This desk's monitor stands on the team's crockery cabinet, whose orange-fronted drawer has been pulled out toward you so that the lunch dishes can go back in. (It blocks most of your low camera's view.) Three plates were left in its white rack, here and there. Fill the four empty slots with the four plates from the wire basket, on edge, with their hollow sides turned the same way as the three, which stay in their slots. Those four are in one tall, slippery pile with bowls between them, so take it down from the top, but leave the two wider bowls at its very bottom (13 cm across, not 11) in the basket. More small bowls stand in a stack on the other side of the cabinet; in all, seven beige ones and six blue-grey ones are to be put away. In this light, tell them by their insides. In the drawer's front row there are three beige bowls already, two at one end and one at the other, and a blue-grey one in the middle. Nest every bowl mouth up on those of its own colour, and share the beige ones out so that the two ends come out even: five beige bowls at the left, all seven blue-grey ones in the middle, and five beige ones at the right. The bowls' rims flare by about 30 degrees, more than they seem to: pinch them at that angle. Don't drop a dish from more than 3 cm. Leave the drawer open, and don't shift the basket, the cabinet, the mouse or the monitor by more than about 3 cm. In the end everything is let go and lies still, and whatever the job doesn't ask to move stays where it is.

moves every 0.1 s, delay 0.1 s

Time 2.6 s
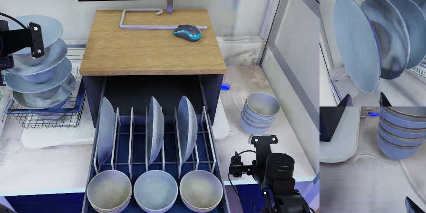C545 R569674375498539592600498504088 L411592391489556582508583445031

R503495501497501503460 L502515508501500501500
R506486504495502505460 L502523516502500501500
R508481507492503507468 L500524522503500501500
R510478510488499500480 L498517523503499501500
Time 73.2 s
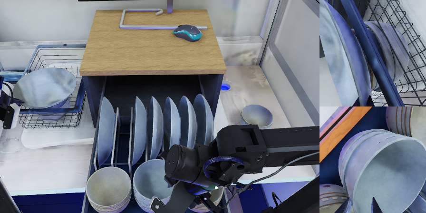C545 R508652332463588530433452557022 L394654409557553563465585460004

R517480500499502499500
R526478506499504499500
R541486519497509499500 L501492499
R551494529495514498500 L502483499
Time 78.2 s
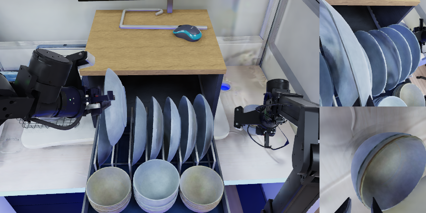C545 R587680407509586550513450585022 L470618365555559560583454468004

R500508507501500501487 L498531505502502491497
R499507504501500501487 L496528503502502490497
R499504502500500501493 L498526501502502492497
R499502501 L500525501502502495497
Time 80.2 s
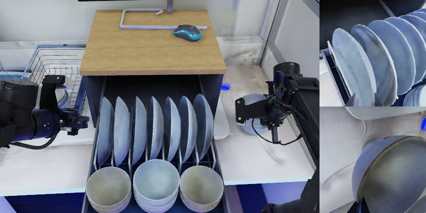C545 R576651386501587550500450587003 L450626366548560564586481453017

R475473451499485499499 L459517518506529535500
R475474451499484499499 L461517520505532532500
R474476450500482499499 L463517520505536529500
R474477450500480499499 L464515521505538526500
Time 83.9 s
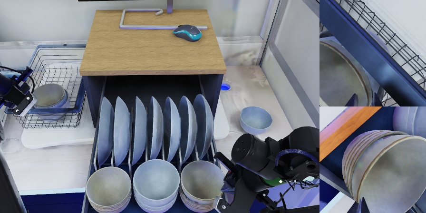C545 R538655334459588526428452550003 L398660415538586534437551442016

R499505501500501500521 L500503503500500501495
R500502501500501500521
R501501500500501500514
R503502499 L500502500
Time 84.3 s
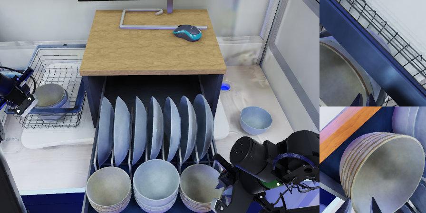C545 R536657334458587527429450550022 L398660416538586534436551442008

R504503499 L500502500
R504503499 L499502500
R504503499 L499502500
R503503499 L499502500500500500492
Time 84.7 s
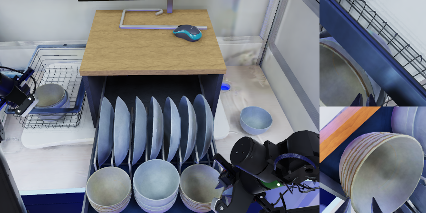C545 R537657334458587527429450550022 L398661416538586534436551442008

R502502500 L499501500500500500492
hold
hold
hold
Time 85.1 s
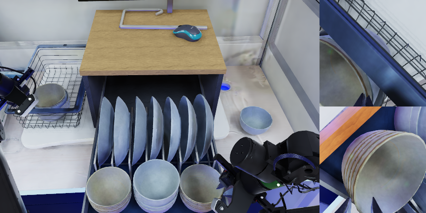C545 R537657334459587527429451551022 L398661416538586534436551442002

R503493497
R506486496
R514481502500506498500 L501492500
R521481509499512496500 L502483499
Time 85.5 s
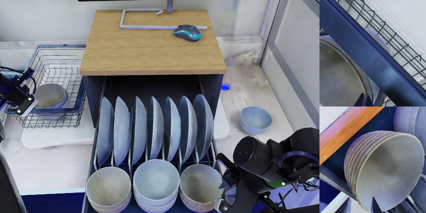C545 R539654333459587526429452551022 L398661416538586534436551442002

R528489523499523494500 L503465496
R532498532499529493500 L506450495
R533505538500531493500 L514448483501499499498
R531508542501530495500 L520454470499497498498
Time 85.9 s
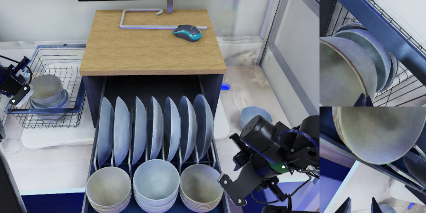C545 R552651345482591538450458576022 L399647414536587534436550442002

R530512547502528498500 L528457455498495498498
R531514551503527500500 L532455447500494499498
R532515554504523502500 L535461442501493499498
R533515557505521503500 L535467442502493498498
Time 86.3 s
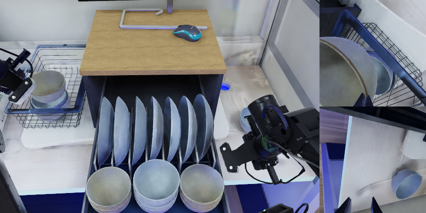C545 R563657361499591542479459589022 L409633398535587534439548437002

R533515559506518504500 L535471442504493498498
R534516559507516504500 L535473441505494497498
R533517559508513504500 L536475441507496496498
R532519558508510504500 L537478442508498495498
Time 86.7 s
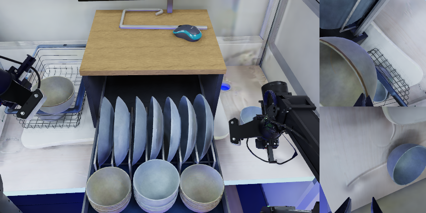C545 R576665382507590543504456590022 L424622375533585540444552436002

R526517551507507503500 L538483442508503495498
R521514544507504502500 L538486441508507494498
R511511530505501501500 L538500445502514496498
R504510520504500501500 L538510449497518497498
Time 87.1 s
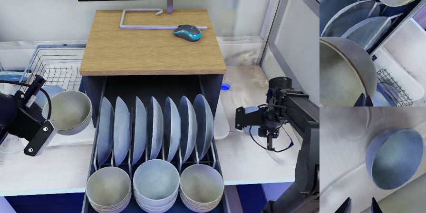C545 R585674399509588546514453587022 L440617350541580543440560447002

R500503511503499501500 L536529462494515502498
R499499506 L534541473494508505498
R499497503 L528542486497497505498
R499498503 L524537493500490502498
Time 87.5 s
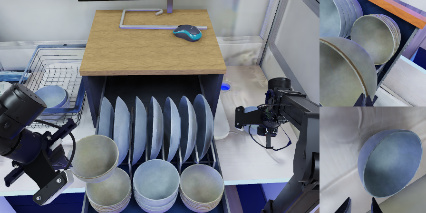C545 R586676402508588548513452587022 L453632333544587523424550458002

R499498502 L515524500502490498498
R499498502 L510515504502493496498
R500498502 L507504506503496495498
L506497506503497496498
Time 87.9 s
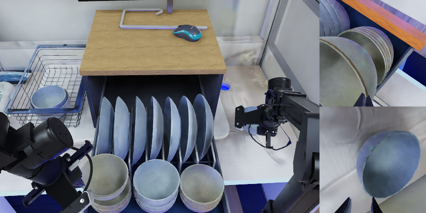C545 R586676403508587548513451586022 L457643331539589524425546452002

L506494506503498496498
L505494506503498496498
L505494505503498496498
L505495505502499497498
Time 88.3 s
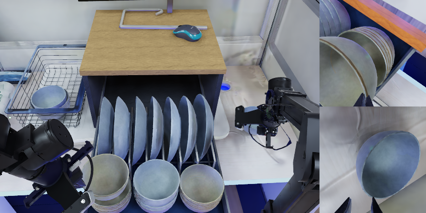C545 R586676403508587548513451586022 L457643331540588525426547452002

L503496504502499498498
L502497502
L501498501
hold
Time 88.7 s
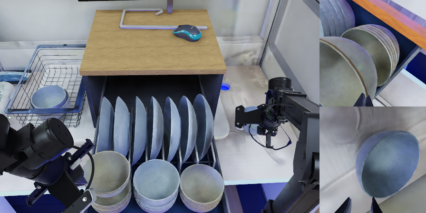C545 R586675403508587549513451586022 L458642332541587527427549452002

hold
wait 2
R500506503 L500510500498498499498
R500513506501500500500 L500520500496495499498
R501520509 L500529499495495500498
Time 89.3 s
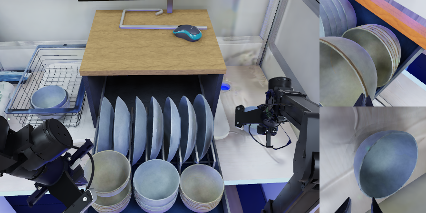C545 R586677404508586550513450585022 L458645332541587528429550450002

R501524510501500500500 L501532498496496499498
R500519509 L502526498497498499498
R500514507 L502519499
R500510505500501501487 L502509499499501499520
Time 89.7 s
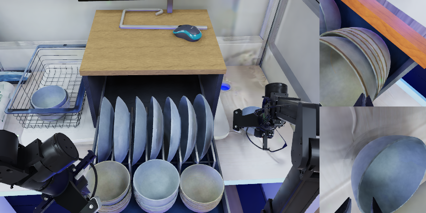C545 R586683407508586551513449585022 L458655332540588527431548445002

R500509502499501501486 L501504498499501499520
R499506500499501501493 L500503498499501500514
R499503500 L498505497
R499503500500500500493 L494497495498501502500
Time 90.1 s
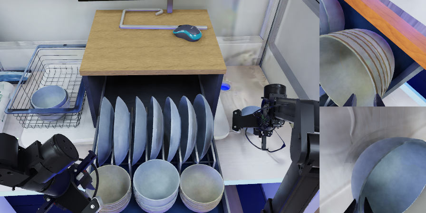C545 R587685408508586551513449585007 L459655333543586528433551446021

R499503500500500500492 L490489493498501503500
R500502500 L480480502498497505494
R500502499 L470478512497492509494
R499494499 L459482529495487513500
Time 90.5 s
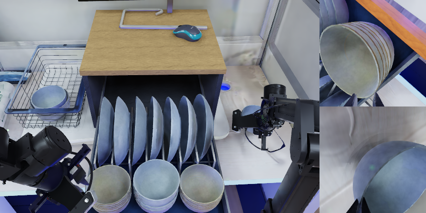C545 R586685409508586551513448585003 L453646335538587530436549441016

R499485498 L453488540493484515500
R497468496 L452493547492488512500
R497451498 L455496549492493508500
R489442492502499499498 L458498551493499504500
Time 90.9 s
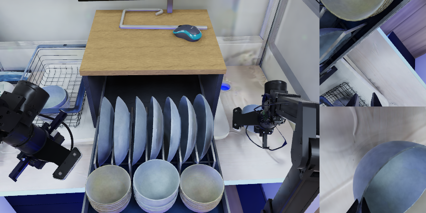C545 R585679407507587549513451586003 L436642352518593531446536424016

R483444481500498499498 L459499552493503501500
R476444470499496499498 L460500554495506498500
R474444465500495499498 L462501554497508497500
R473444463502494499498 L464502555499509496500
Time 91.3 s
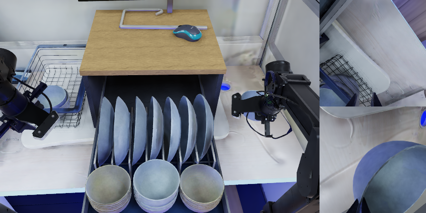C545 R577655398505586550508449586003 L415641378515596525446529421016

R472445462502493499498 L464503556500510495500
R471447461504491499498 L467508555501510494500
R471448460505490499498 L469512554502510494500
R469449460507488500498 L479517545502508495500
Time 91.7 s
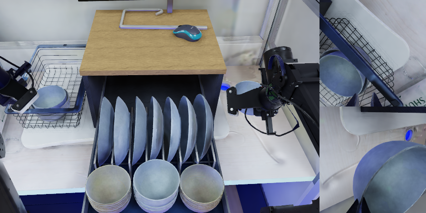C545 R566637385499584554499446584003 L401643399520594526440533427016

R469451461509486501498 L487520536501506495500
R466454461510483502498 L498519520500503496500
R465457462511481503498 L506518508499502497500
R461468463508477503498 L508510499499501497500
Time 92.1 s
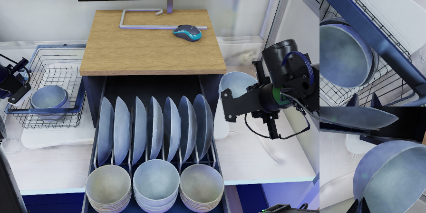C545 R553619369483577561481437575003 L394651412524593528437536431016

R459476464506475502498 L507503497
R455492465500475499498 L505499496
R454504467496476496498 L505497495
R453517468494480493498 L505498495
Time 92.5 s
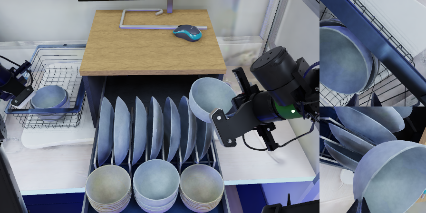C545 R533613351458577548452436560003 L395653413524593527437536432016

R453524469494483492498 L505498495
R455531471495487492498 L504498495
R455534473496490494498 L502500496
R461530477497495498498 L501500498
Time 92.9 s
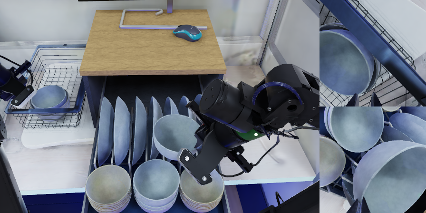C545 R517624339460586533433448553003 L396653412526593527437537432016

R467526481499498500498
R482519491
R492514500502501502498
R498504505502502503498
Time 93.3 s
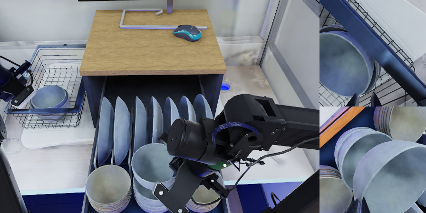C545 R508637331462588527428453551003 L396653412526593526437537432016

R498498505502502503498
R498496504502501503498
R499496504502501502498
R499496504502501502498
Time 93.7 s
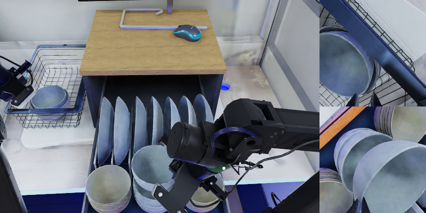C545 R508637331461588528429452552003 L396653412526593526437537432016

R499496504
R499496504
R500497503
R500498502
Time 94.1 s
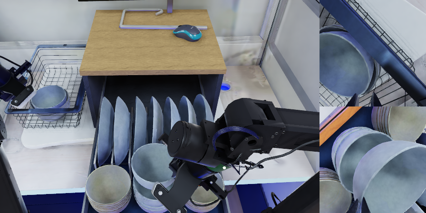C545 R508637332460587529430451552003 L396653412526593526437537432016

hold
hold
hold
hold
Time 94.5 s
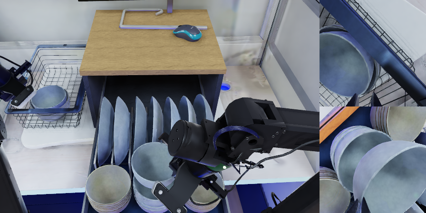C545 R507636332460587529430450551003 L396653412526593526437537432016

hold
R500510500502499498498 L501507503500502500500
R501519500503497496498 L501514507501504500500
R502528500503497495498 L503522509502506500500
R501529499502497497498 L505526510502506500500
R500524499 L506521509501505500500
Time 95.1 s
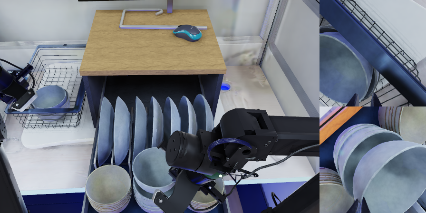C545 R508644333463588531427452548003 L396658413527592527435538434016

R499518500 L505516507
R499509500500500500520 L504511504501501500493
R499504500500500500520 L502509503500500500493
R501503499499500499514 L501505502
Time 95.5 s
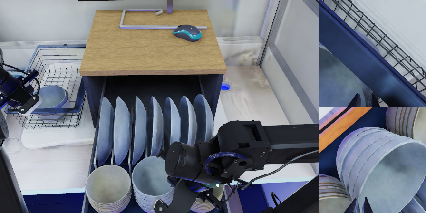C545 R507649333462587532427451547014 L398663415528592526433539436011

R502504497 L501502502
R507496494498499497540 L501502501500500500492
R510488491498499497540 L501502501500501500492
R524480500498502498540 L500502500
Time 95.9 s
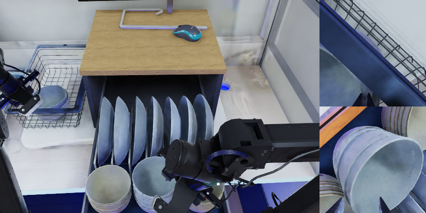C545 R507646333461586532427450547046 L398663416529592527433539437005

R537476511498505499532 L500503500
R551479528499512501520 L500493500
R558485538499515502507 L501484499
R559489543501519503500 L503466496501500499497
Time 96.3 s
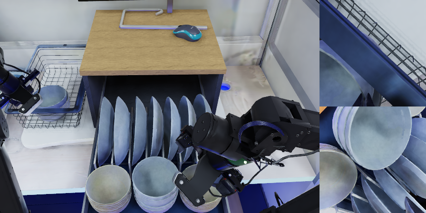C545 R521636341461584537437446556087 L398662416529592526433539437004

R556491543503520503500 L506452495503500497497
R547494537504518503500 L514446482503498496497
R537495531505515504500 L522448469501496495497
R523497521503509503500 L528448455501493495497
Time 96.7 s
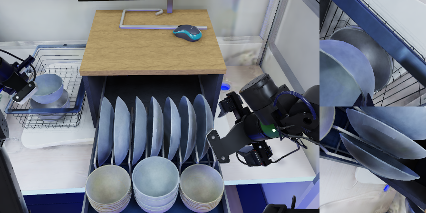C545 R543630359471579554460438568087 L400647412528592528434540436004

R513499514502504502500 L532446450504492495497
R503502506 L537451447506492494497
R498503501 L540457448507492493497
R496504498498498501500 L547463452507496493497
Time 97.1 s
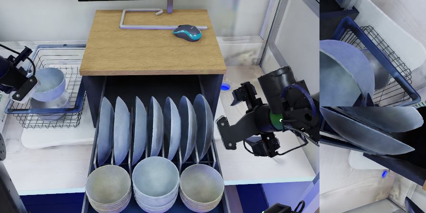C545 R549629365474575560467434568087 L412628393527590534442544432004

R497505498497499501500 L552466454508498494497
R497505498497499501500 L556472456506502494497
R497505498497499501500 L556476457505504495497
R498504498 L556483459502507496497
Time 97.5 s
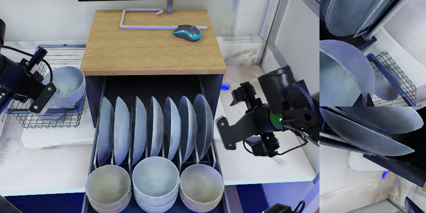C545 R548629365473576560467435568087 L433616374533585541443553437004

R499502498 L556488459500508497497
R499502499 L556496459497507499497
L556502459496506501497
L554510460495502504497
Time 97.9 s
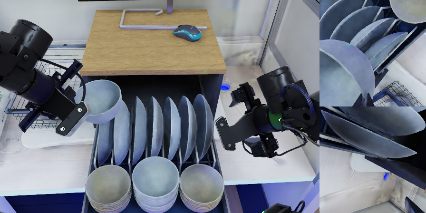C545 R548630365473576559467435569087 L457613357540586533433552446004

L554516461495499505497
L551523462496494505497
L550526462498492504497
L542525470500491502497
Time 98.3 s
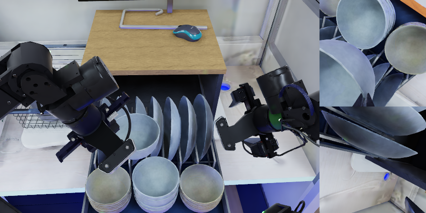C545 R548630365473576558467436569087 L477622339533592523426540446004

L536524477501492500497
L521519491502493498497
L511516500503495497497
L505506506503497496497
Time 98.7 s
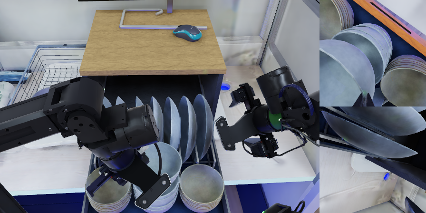C545 R548630365473576558467436569087 L488633330527594522427535441004

L504498506503498496497
L505494505503499496497
L504495505503499497497
L504496505503499497497
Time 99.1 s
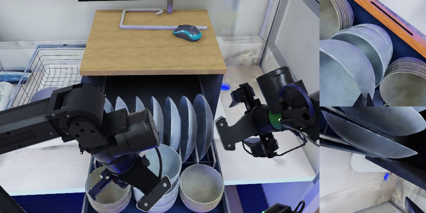C545 R548630365473576558467436569087 L488634330527593523428536440004

L504496505503499497497
L502496504502499498497
L501498502
hold
